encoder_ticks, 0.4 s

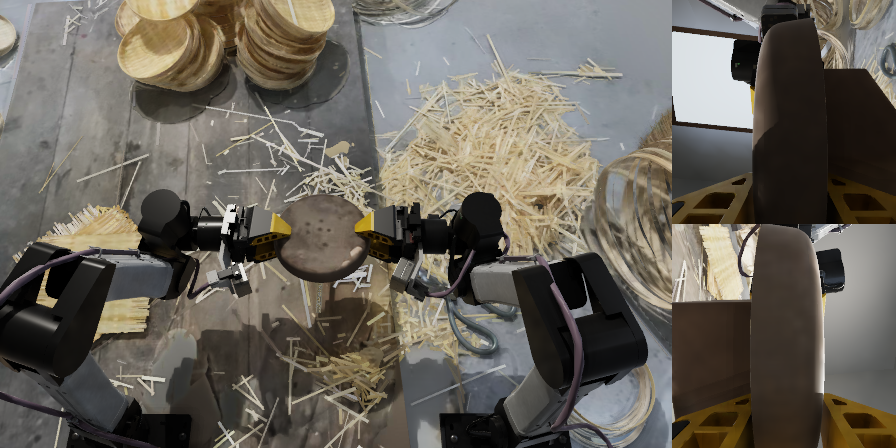R joints 14 102 34 67 -74 -85, 295 -71 257, 3 100 0, 12 -1 99, 27. L joints -17 105 37 70 75 81, 290 54 259, -4 -100 0, -13 0 -99, 27. Camera -29 -39 984, 43 1 -90, 1 -100 -1
2206,3214,2439,2810,1201,1086,27,1854,3245,2466,2844,2907,2971,27

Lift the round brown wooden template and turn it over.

2206,3220,2434,2831,1202,1279,0,1853,3252,2467,2868,2904,2770,0
